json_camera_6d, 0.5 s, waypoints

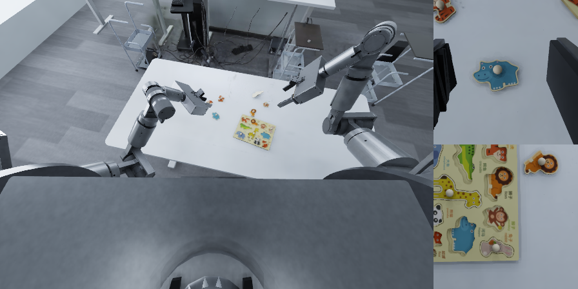R 308 -221 648, -41 19 89, 40 -84 36, 96. L -50 -213 714, 55 -11 83, 59 75 -30, 40. Base. Head 0 68. Camera 765, 2 -39 -92
{"right": {"position": [0.308, -0.221, 0.648], "rotation": [-0.823, -0.501, -0.267, 0.397, -0.844, 0.361], "gripper": 0.096}, "left": {"position": [-0.050, -0.213, 0.714], "rotation": [0.584, -0.656, -0.478, 0.593, 0.747, -0.301], "gripper": 0.040}, "base": [0.000, 0.000, 0.000], "head": [0.000, 1.184]}

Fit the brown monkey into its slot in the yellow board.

{"right": {"position": [0.308, -0.221, 0.648], "rotation": [-0.823, -0.501, -0.267, 0.397, -0.844, 0.361], "gripper": 0.096}, "left": {"position": [-0.050, -0.214, 0.714], "rotation": [0.582, -0.657, -0.479, 0.594, 0.746, -0.301], "gripper": 0.040}, "base": [0.025, -0.002, 0.010], "head": [0.000, 1.183]}
